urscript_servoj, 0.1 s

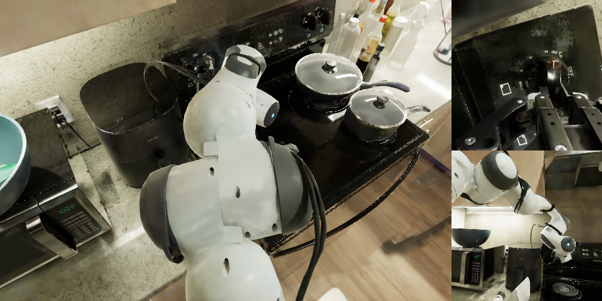R joints -6 35 -17 -93 122 132 -20, 830 -180 279, 93 32 -20, 28 -23 93, 18. Camera 86 18 883, 55 -23 -80, -39 -92 0
servoj([-0.1015, 0.6096, -0.2967, -1.6212, 2.1275, 2.2963, -0.3548])
rq_move(203)

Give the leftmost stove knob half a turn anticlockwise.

servoj([-0.0647, 0.6277, -0.3362, -1.5960, 2.0448, 2.3129, -0.5393])
rq_move(254)
